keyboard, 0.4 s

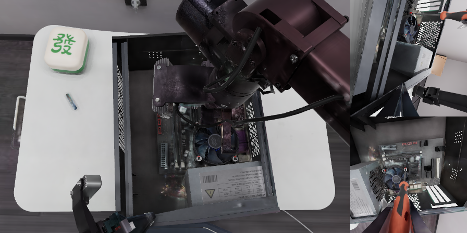R 69 469 150, -8 100 4, 3 -3 100, 22. L -37 526 -27, 73 55 41, 47 -83 28, 0. Camera 706, 1 96 27, 100 -1 0

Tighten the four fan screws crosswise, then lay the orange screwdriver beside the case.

R> f1 x22 L> s1
